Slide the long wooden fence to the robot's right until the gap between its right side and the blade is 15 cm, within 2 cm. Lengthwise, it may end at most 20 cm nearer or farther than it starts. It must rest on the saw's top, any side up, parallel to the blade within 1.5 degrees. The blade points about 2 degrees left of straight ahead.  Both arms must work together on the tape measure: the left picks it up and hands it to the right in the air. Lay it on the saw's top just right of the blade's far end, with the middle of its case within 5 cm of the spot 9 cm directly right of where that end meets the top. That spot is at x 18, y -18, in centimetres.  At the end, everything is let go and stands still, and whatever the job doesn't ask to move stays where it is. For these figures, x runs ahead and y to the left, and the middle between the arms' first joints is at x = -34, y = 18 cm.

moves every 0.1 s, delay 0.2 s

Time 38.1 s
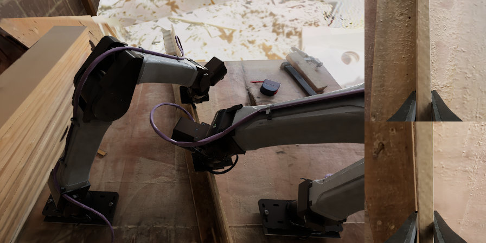C554 R521628303504597522598493516013 L506628375485580558598506517011

R518487498503507500490 L541491497500508494490
R516487499503506500490 L537492497500507495490
R516488499503506500490 L536492498501507495490
R515489499503506501490 L534493498501507496490
R514490499503506501490 L532493498501507496490
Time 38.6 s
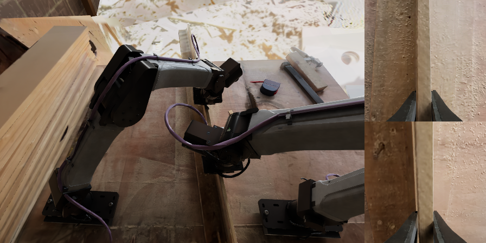C554 R527627302505597522599493509013 L516628374490581558599505510011

R512490500503505501490 L529494498501506496490
R510491501503504500490 L526494499500505496490
R510491501503504500490 L525495499500505496490
R510492501503504501490 L525495499501505497490
R510492501503504501490 L524495499501505496490
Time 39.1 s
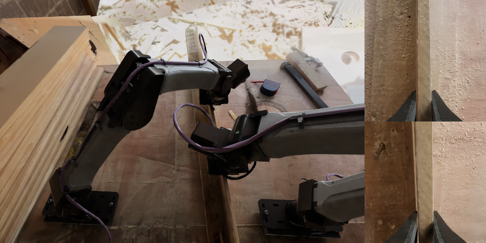C554 R530628301504597522600494506012 L521628373491581558600506507011

R509493501502504501490 L524495499501505497490
R509495501502504501490 L523496499501505497490
R507495501502504501490 L520496499501505497490
R505494501502503500490 L517496499501504497490
R505494501502503500490 L516496499501504497490
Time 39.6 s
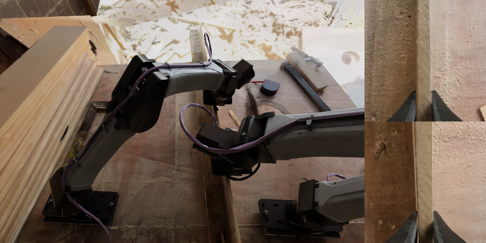C554 R532628300503597523600496504012 L525628373492581558600506505011

R505494501502503500490 L516496499501504497490
R505495501502503500490 L516496499501504497490
R505495501502503500490 L516496499501504497490
R505495501502503500490 L516496499501504497490
R504495501501503499490 L515497499501504497490
R503495502 L513497500501503497490
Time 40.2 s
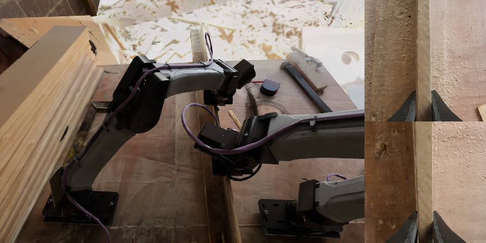C554 R532628300503597523600496504012 L525628373492581558600506505011

R501495502 L509497500501503498490
R500495503 L507497501
R499496503 L505497501
R498496503 L504497501
R497496502 L503498501
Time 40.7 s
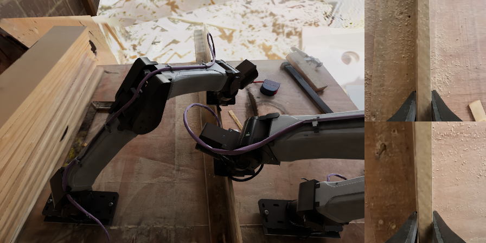C554 R534627300504597523600495502012 L528628373495581558600504503011

R497496503 L501498501
R496497503 L500498502
R496497503 L498499502
R495497503 L497499502
R495497503502499502490 L496499502
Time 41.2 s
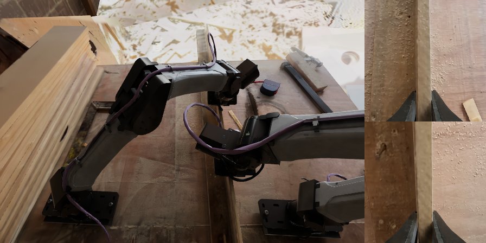C554 R534627300506597523600494501012 L530628373497581558600503502011

R495498503502499502490 L496499502
R495498503502499502490 L496499502
R495498503 L496500501
R495497503502499502538 L496499501500499501539
R495497503502499502538 L495499501500499502539
R496498501500499502529 L495498501500498501529
R507511492495498497500 L493498500499496500500
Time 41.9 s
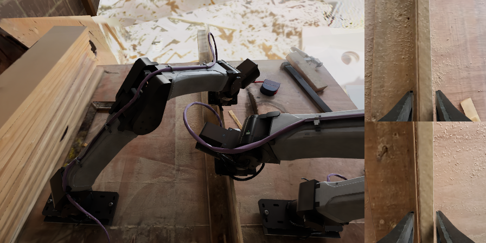C554 R531622303501596529600499500048 L531627373498581559600503498049

R511505487493498495500 L493487499499496500500
R512494486493498495500 L493476497499495499500
R511475484493498495500 L493460491499495499500
R511462481493499495500 L492448484498495500500
R513463477492498493500 L490446477498495500500
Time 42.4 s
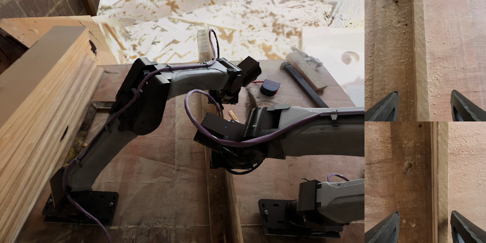C554 R529614304497595531600503500049 L531622373498580560600504497049

R517471474491499491500 L489445473498495499500
R521492477490500489500 L485462478497494500500
R520507480491500489500 L485474487497494499500
R518516484491500490500 L485483494498493499500
R514517486492500492500 L485487497498493499500
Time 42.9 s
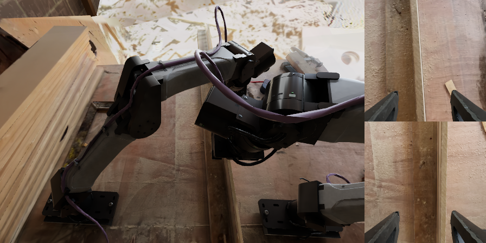C554 R529600301497595531600503501049 L533610367499580560600505495049

R511516488492500493500 L487486498499493498500
R510516488493499494500 L488486498499493497500
R508515489493499494500 L491486499500494497500
R506513491494499495500 L494488499500496497500
R502509493495499497500 L496496499
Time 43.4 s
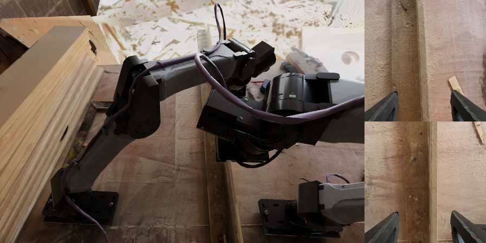C554 R532601299502596528600498501049 L531608366497581559600505499049

R501505496497500499500 L497504500
R500502498 L498508500
L498508500
L499505501
L500504501
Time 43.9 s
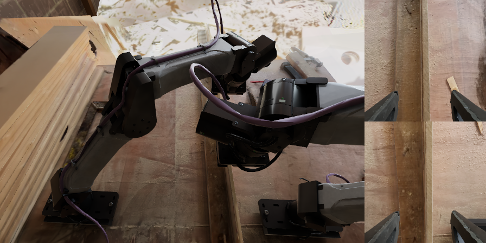C554 R533603298504597524600496501049 L530606365497581559600503501049

L501501502
L501501501
L501501501
L501501501
L502501501
L502501500
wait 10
L501502500
L500503500
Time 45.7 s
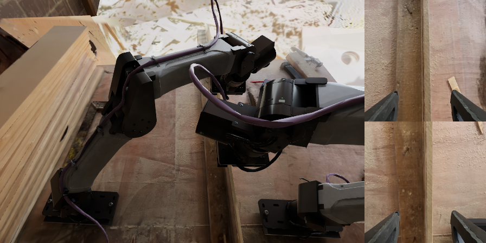C554 R533603298504597524600496501049 L530606366497581559600503501049

L500503500
L500504499
L500504499
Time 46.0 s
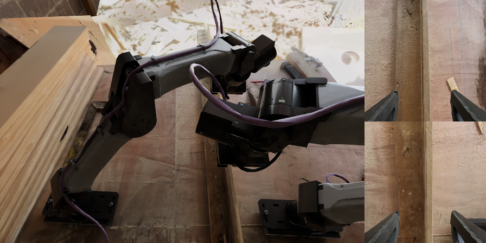C554 R533603298504597524600496501049 L530605366497580559600503501049

done
